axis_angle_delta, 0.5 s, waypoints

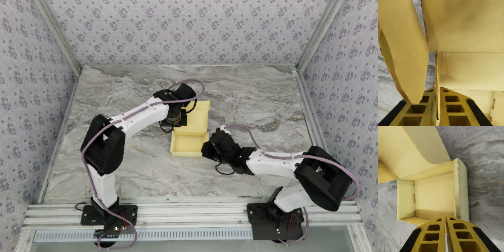R 244 -58 55, 55 46 -70, -7 -81 -58, 0. L 345 67 98, 34 1 -94, -3 -100 -2, 1. Camera -186 15 942, 52 -1 -86, -1 -100 0

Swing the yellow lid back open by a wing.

right position: 0.0 0.0 0.0; rotation: -0.50 -0.50 -0.71 0.1
left position: 0.6 0.0 -0.4; rotation: 0.12 0.99 -0.03 8.3; gripper: 0.0
